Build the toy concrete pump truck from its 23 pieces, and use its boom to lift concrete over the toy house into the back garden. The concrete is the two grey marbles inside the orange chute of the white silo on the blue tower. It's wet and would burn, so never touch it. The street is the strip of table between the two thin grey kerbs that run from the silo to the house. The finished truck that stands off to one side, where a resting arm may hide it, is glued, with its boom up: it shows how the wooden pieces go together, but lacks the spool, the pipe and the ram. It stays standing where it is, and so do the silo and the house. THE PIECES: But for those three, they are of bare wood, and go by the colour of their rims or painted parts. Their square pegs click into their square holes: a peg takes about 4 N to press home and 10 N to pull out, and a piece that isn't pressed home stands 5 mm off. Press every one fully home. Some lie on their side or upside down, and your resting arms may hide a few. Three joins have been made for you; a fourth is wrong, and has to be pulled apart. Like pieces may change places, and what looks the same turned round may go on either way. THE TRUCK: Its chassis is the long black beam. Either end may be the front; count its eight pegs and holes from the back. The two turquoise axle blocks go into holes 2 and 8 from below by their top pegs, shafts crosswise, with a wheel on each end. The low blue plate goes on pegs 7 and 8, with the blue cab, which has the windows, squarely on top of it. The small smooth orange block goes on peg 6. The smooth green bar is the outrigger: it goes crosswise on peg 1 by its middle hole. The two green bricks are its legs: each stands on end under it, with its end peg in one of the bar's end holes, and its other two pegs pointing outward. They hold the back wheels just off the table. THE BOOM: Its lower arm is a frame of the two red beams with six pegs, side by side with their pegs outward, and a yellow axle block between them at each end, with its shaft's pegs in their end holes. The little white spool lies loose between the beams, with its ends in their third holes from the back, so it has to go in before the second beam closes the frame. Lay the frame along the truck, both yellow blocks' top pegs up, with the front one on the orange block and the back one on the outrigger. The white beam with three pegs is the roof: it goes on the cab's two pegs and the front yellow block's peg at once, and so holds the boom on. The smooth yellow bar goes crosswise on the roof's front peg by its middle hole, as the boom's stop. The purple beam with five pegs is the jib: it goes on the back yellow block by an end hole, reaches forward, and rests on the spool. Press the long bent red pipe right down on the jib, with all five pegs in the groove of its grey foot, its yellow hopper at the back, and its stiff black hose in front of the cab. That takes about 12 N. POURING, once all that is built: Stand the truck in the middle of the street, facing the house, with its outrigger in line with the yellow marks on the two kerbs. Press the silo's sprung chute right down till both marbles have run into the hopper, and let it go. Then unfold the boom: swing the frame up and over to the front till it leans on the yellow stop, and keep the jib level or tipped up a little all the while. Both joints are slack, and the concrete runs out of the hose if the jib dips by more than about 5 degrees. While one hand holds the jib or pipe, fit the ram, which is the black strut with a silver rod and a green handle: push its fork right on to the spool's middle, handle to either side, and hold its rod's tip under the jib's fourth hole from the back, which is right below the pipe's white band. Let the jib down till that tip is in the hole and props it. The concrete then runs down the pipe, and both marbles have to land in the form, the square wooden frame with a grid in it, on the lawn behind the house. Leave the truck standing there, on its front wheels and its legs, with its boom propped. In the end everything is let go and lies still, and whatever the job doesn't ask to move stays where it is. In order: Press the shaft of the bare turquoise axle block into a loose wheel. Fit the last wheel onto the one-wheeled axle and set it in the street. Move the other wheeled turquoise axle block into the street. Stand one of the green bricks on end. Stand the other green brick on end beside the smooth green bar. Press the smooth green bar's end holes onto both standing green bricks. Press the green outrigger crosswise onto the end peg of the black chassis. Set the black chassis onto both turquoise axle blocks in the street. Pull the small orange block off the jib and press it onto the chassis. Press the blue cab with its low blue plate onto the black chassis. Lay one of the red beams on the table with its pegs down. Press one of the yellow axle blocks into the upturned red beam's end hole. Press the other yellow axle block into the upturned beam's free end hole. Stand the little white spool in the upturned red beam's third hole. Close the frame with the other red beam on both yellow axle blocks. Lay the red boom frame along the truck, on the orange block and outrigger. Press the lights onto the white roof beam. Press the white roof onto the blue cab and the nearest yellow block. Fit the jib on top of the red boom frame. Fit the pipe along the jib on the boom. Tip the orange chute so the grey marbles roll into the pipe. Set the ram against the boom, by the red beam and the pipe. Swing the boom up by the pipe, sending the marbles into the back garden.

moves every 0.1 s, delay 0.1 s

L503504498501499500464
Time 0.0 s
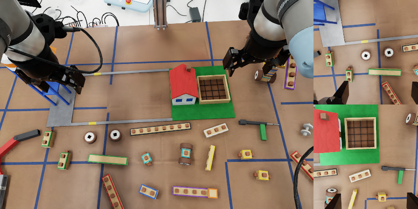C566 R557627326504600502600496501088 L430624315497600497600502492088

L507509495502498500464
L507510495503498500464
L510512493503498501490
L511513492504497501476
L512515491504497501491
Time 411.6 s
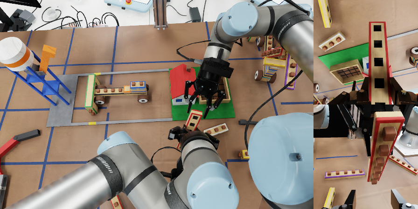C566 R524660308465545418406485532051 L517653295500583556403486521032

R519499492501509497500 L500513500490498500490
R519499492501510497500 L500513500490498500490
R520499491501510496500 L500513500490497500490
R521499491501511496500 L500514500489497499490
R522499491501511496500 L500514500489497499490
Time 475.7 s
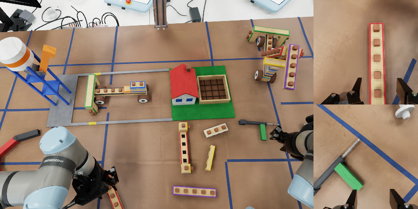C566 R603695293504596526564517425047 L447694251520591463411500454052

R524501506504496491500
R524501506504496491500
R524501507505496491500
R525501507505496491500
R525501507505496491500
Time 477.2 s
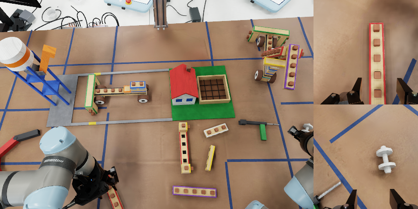C566 R625695299526587541577507436047 L447694251520591463411500454052

R515501504503497495500
R514501504503497495500
R513501503503498495500
R512501503503498495500
R511501503502498496500
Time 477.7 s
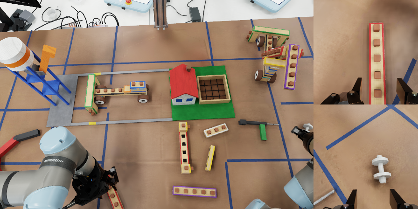C566 R629695300530584545579505439047 L447694251520591463411500454052

R510501502502498496500
R509500502502498497500
R508500502502498497500
R507500502501499498500
R506501501501499498500
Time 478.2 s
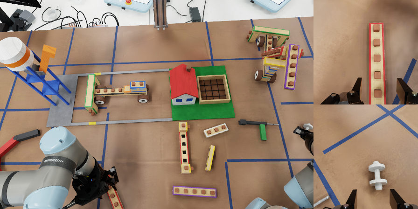C566 R632695301532582547580503441047 L447694251520591463411500454052

R506501501
R505500501
R504500501501499498500
R504500501
R504500501
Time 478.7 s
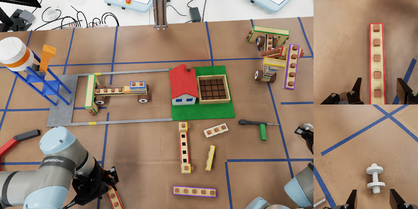C566 R634695302533581548581502441047 L447694251520591463411500454052

R504500501501499498500
R504501501
R504501501
R504501501501499499500
R504500501
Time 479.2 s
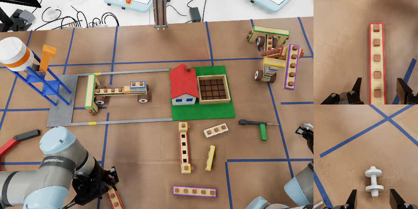C566 R635695302534580549582501442047 L447694251520591463411500454052

R504500501501499498500
R504500501
R504500501
R503500500
hold
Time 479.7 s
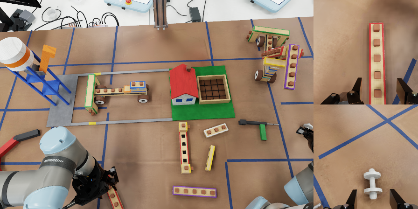C566 R636695302535579550582500443047 L447694251520591463411500454052

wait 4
R501503501
R502505503
R503508505
R504510507
R504511508
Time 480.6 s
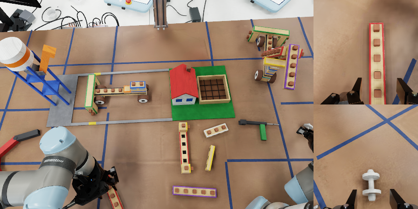C566 R637696303535579550582500443047 L447694251520591463411500454052

R504511507500499500500
R504511507
R504510507
R503509507
R503508506
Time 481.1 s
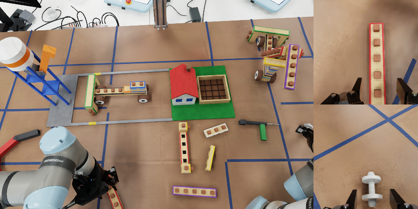C566 R639700305535579550582500443047 L447694251520591463411500454052

R502508506
R502507505
R502506504
R502505503
R502505503
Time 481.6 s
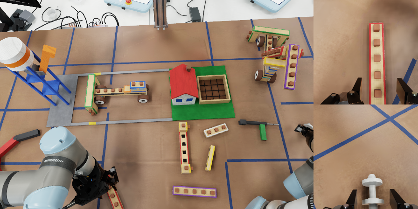C566 R639702306535579550583500444047 L447694251520591463411500454052

R501504503
R501504503
R501504503
R501504503
R501504502
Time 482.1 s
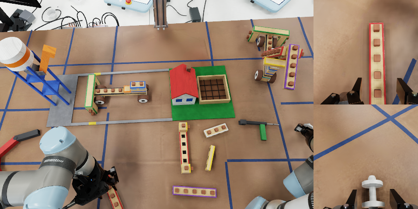C566 R640703307535579550583500444047 L447694251520591463411500454052

R501504502
R501503502
R501503502
R501503502
R501503502
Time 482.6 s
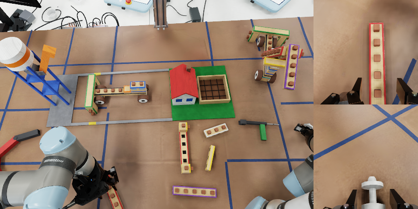C566 R641704308535579550583500444047 L447694251520591463411500454052

R501503502
R501503503
R500502502
R500502502
hold
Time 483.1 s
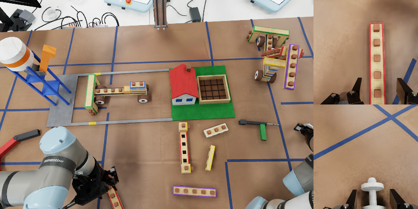C566 R641705308535579550583500444047 L447694251520591463411500454052

hold
R499500500500500500460
R499500500500500500460
R499500500500500500460
hold
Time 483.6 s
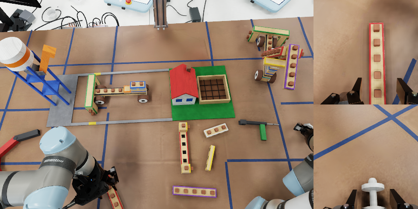C566 R641705309535579551583500444041 L447694251520591463411500454052

R500500500500500500466
R500500500500500500468
R500500500500500500468
R500500500500500500468
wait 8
R500495500
R500489500
R494481499499501502490
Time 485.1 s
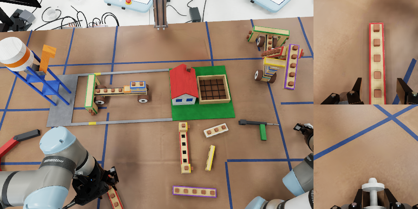C566 R641705309535579550583500444032 L447694251520591463411500454052

R488474498498502504490
R482477497497503506490
R478482496496504507490
R476488496496504507490
R476492496496504507490
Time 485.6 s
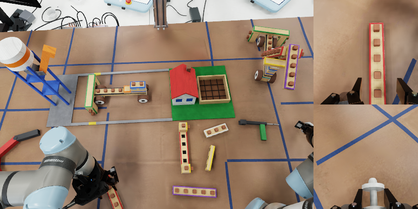C566 R637699308532582548581502442032 L447694251520591463411500454052

R476495497496504507490
R476496497496504508490
R481497498497503506490
R481497498497504506490
R480498498496504506490
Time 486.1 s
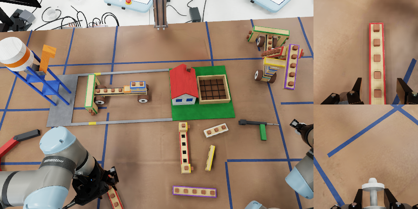C566 R630698307527586543578506438032 L447694251520591463411500454052

R479498497496504507490
R477498497496504508490
R476498497496504508490
R476498497496504508490
R477498497496504507490
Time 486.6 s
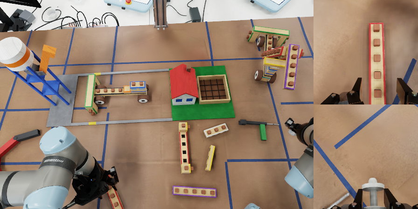C566 R623698306522589539575509435032 L447694251520591463411500454052

R477498497496504507490
R477498497496504507490
R477497497496504508490
R476497497495504508490
R476497497495504508490
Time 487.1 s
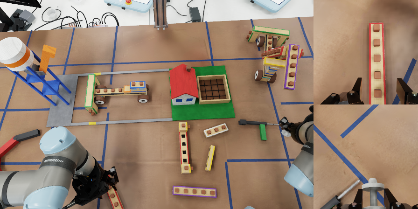C566 R616697305517593534572512431032 L447694251520591463411500454052

R475498498496504508490
R476498498496504507490
R476498498496504507490
R476498498496504508490
R476498498496504508490
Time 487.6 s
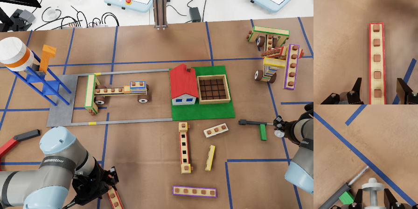C566 R609697305510595529567515428032 L447694251520591463411500454052

R475497497496504508490
R475497497496505508490
R475497497496505508490
R476498498496504508490
R476498498496504508490
